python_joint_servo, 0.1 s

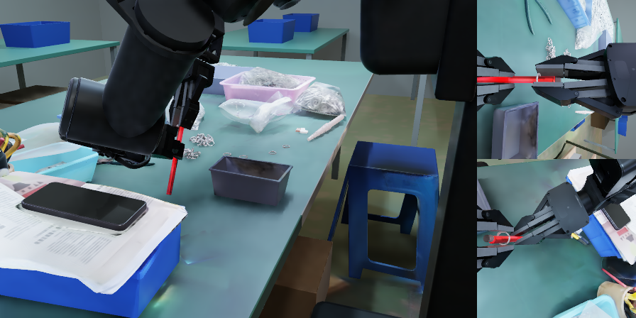R joints -63 -16 79 -93 -90 62 -18, 349 125 150, 0 50 -86, 88 -41 -24, 20. L joints -49 61 -93 -83 40 -24 -42, 348 162 99, -1 -87 -50, -100 1 0, 10. Camera -43 894 389, 32 -88 -35, -94 -34 0
right.servo_j([-1.106, -0.281, 1.371, -1.618, -1.563, 1.085, -0.306])
right.gripper.move(0.020)
left.servo_j([-0.859, 1.073, -1.631, -1.455, 0.704, -0.426, -0.739])
left.gripper.move(0.010)

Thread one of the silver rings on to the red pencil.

right.servo_j([-1.096, -0.280, 1.380, -1.614, -1.547, 1.074, -0.298])
right.gripper.move(0.038)
left.gripper.move(0.000)
